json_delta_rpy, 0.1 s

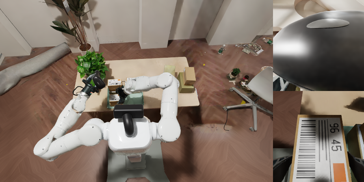R 383 132 99, -4 57 -82, 100 6 0, 81. L 442 267 345, 89 -46 7, -22 -54 -81, 51. Camera -199 -46 1256, 49 1 -87, 0 -100 -2

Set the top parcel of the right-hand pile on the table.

{"right": {"position": {"x": -0.6, "y": -5.8, "z": 7.3}, "grip": 1.00}, "left": {"grip": 0.06}}
